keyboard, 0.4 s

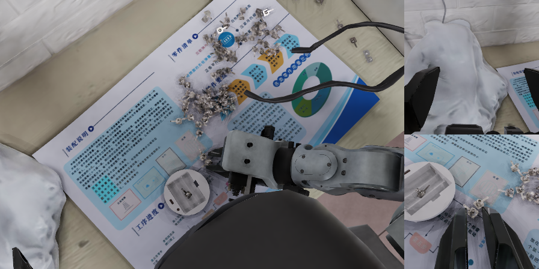R 18 702 101, -80 59 14, 19 2 98, 13. L -233 544 -43, -40 32 86, 91 0 42, 82. Camera 717, 0 98 19, 100 0 0

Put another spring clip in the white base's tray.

R> a1 w1 k1 x1
